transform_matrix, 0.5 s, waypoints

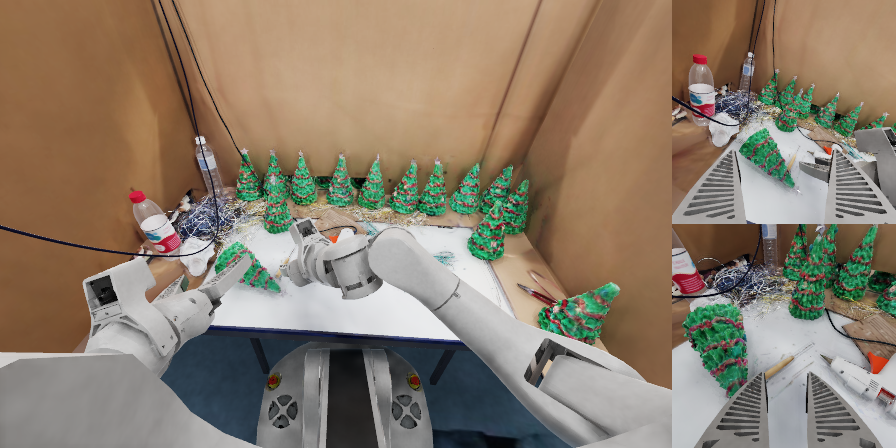R 257 140 61, 62 41 -67, 56 -83 1, 54. L 105 253 208, 92 -2 -39, 12 -94 31, 119. Base. Camera -229 28 595, 77 0 -63, 0 -100 0
right matrix: 0.554 0.560 0.617 0.257 0.382 -0.829 0.409 0.140 0.740 0.009 -0.672 0.061; gripper: 0.054
left matrix: 0.374 0.116 0.920 0.105 0.334 -0.942 -0.018 0.253 0.865 0.314 -0.391 0.208; gripper: 0.119
base: 0.000 0.000 0.000

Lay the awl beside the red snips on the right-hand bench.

right matrix: 0.571 0.512 0.642 0.251 0.344 -0.859 0.379 0.146 0.746 0.005 -0.666 0.058
base: 0.000 0.000 -0.001
